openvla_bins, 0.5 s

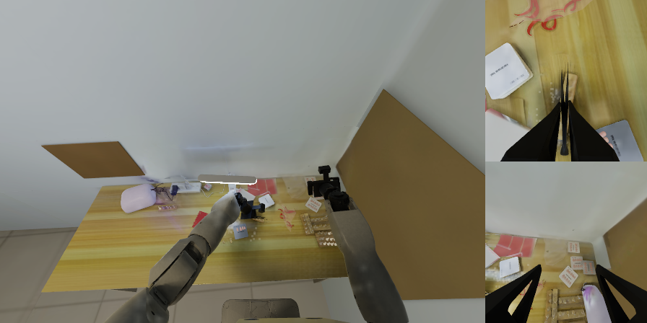R 367 97 820, 8 -26 96, 98 -15 -13, 89. L 69 315 975, 52 60 61, -15 76 -63, 13. Base. Camera 978, -4 -64 -77

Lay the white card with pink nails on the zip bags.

128 128 128 128 128 128 253 132 124 124 129 129 128 91 128 128 128
